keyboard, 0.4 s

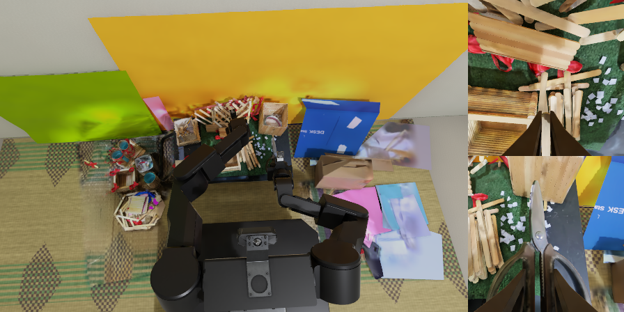R 189 1119 383, -1 65 76, 100 -4 5, 26. L 21 1132 505, 3 99 11, 97 -5 25, 8. Camera 1240, 0 94 35, 100 0 0

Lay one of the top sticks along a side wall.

R> d2 r47 w14 k3 e4 x11 L> a50 r7 s17 i1 e2 x1
